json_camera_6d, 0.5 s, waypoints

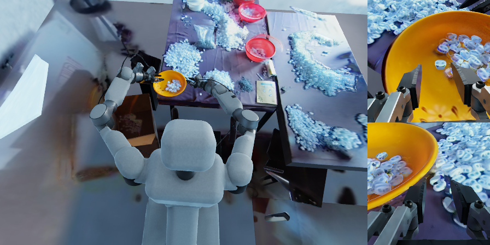R 33 -327 1463, -69 -39 61, 68 -64 35, 32. L -162 -327 1409, 65 -9 75, 54 75 -38, 35. Camera 1174, 1 -46 -89
{"right": {"position": [0.033, -0.327, 1.463], "rotation": [-0.257, -0.658, -0.708, 0.678, -0.645, 0.353], "gripper": 0.032}, "left": {"position": [-0.162, -0.327, 1.409], "rotation": [0.528, -0.657, -0.538, 0.545, 0.748, -0.378], "gripper": 0.035}}

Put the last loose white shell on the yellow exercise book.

{"right": {"position": [0.012, -0.336, 1.496], "rotation": [-0.260, -0.661, -0.704, 0.683, -0.641, 0.349], "gripper": 0.033}, "left": {"position": [-0.162, -0.327, 1.409], "rotation": [0.528, -0.656, -0.539, 0.543, 0.749, -0.379], "gripper": 0.035}}
